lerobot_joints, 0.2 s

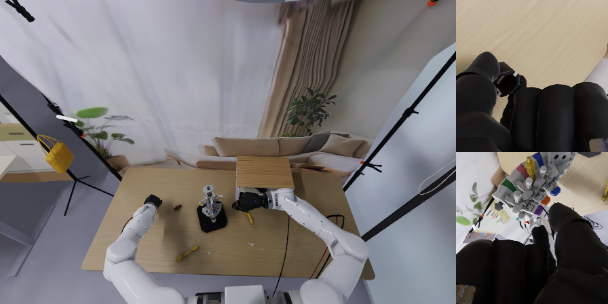R joints -26 -39 16 -92 -69 -37 -40, 450 -24 311, 2 55 -83, -12 -83 -55, 16, tips 5 -132 204, 13 -150 195, -20 -127 106, -7 -125 94, 13 -116 90. L joints 20 -40 23 -52 39 1 4, 585 486 58, 0 25 -97, 100 -3 -1, 29, tips -18 134 207, 1 167 201, -19 130 105, -5 128 94, 12 123 87. Camera -52 61 1270, 67 -4 -74, -5 -100 1
{"right_j1.pos": -26.3, "right_j2.pos": -38.5, "right_j3.pos": 15.7, "right_j4.pos": -92.1, "right_j5.pos": -69.4, "right_j6.pos": -37.2, "right_j7.pos": -39.6, "right_grip.pos": 17, "right_thumb_x.pos": 5.0, "right_thumb_y.pos": -132.4, "right_thumb_z.pos": 204.1, "right_index_x.pos": 12.7, "right_index_y.pos": -150.4, "right_index_z.pos": 194.6, "right_middle_x.pos": -20.2, "right_middle_y.pos": -127.4, "right_middle_z.pos": 106.3, "right_ring_x.pos": -6.6, "right_ring_y.pos": -125.1, "right_ring_z.pos": 94.3, "right_little_x.pos": 13.5, "right_little_y.pos": -116.0, "right_little_z.pos": 89.7, "left_j1.pos": 19.6, "left_j2.pos": -39.5, "left_j3.pos": 23.3, "left_j4.pos": -52.3, "left_j5.pos": 38.8, "left_j6.pos": 1.5, "left_j7.pos": 3.6, "left_grip.pos": 31, "left_thumb_x.pos": -18.0, "left_thumb_y.pos": 133.5, "left_thumb_z.pos": 206.9, "left_index_x.pos": 0.5, "left_index_y.pos": 167.5, "left_index_z.pos": 201.3, "left_middle_x.pos": -19.2, "left_middle_y.pos": 129.8, "left_middle_z.pos": 105.3, "left_ring_x.pos": -4.6, "left_ring_y.pos": 128.4, "left_ring_z.pos": 93.9, "left_little_x.pos": 12.0, "left_little_y.pos": 122.6, "left_little_z.pos": 87.5}

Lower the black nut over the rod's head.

{"right_j1.pos": -26.3, "right_j2.pos": -38.5, "right_j3.pos": 15.7, "right_j4.pos": -92.1, "right_j5.pos": -69.4, "right_j6.pos": -37.2, "right_j7.pos": -39.6, "right_grip.pos": 19, "right_thumb_x.pos": 5.7, "right_thumb_y.pos": -132.8, "right_thumb_z.pos": 203.8, "right_index_x.pos": 12.9, "right_index_y.pos": -149.5, "right_index_z.pos": 194.0, "right_middle_x.pos": -20.2, "right_middle_y.pos": -127.4, "right_middle_z.pos": 106.3, "right_ring_x.pos": -6.6, "right_ring_y.pos": -125.1, "right_ring_z.pos": 94.3, "right_little_x.pos": 13.5, "right_little_y.pos": -116.0, "right_little_z.pos": 89.7, "left_j1.pos": 19.3, "left_j2.pos": -39.4, "left_j3.pos": 23.4, "left_j4.pos": -52.7, "left_j5.pos": 38.9, "left_j6.pos": 1.5, "left_j7.pos": 3.4, "left_grip.pos": 19, "left_thumb_x.pos": -18.5, "left_thumb_y.pos": 133.3, "left_thumb_z.pos": 207.0, "left_index_x.pos": 0.2, "left_index_y.pos": 168.1, "left_index_z.pos": 201.6, "left_middle_x.pos": -19.2, "left_middle_y.pos": 129.8, "left_middle_z.pos": 105.3, "left_ring_x.pos": -4.6, "left_ring_y.pos": 128.4, "left_ring_z.pos": 93.9, "left_little_x.pos": 12.0, "left_little_y.pos": 122.6, "left_little_z.pos": 87.5}
